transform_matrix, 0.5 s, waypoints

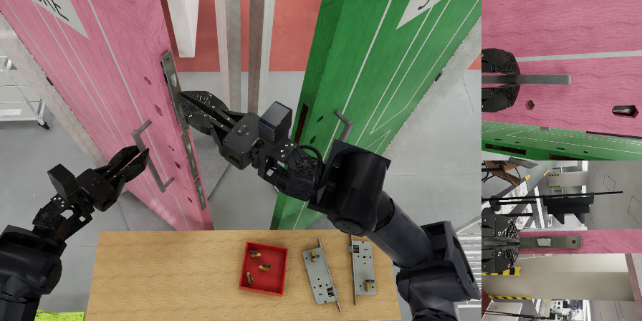R 558 86 579, 65 76 0, 76 -65 -1, 6. L 580 217 343, 75 -64 -17, -64 -76 0, 14. Camera 149 -3 1148, 44 -1 -90, -4 -100 0
right matrix: 0.001 0.762 0.647 0.558 -0.007 -0.647 0.762 0.086 1.000 -0.006 0.005 0.579; gripper: 0.006
left matrix: 0.133 -0.644 0.753 0.580 -0.107 -0.765 -0.635 0.217 0.985 0.004 -0.171 0.343; gripper: 0.014

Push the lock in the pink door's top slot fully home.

right matrix: 0.002 0.763 0.646 0.564 -0.005 -0.646 0.763 0.096 1.000 -0.005 0.002 0.576
left matrix: 0.131 -0.645 0.753 0.580 -0.107 -0.764 -0.636 0.217 0.986 0.003 -0.169 0.343; gripper: 0.000
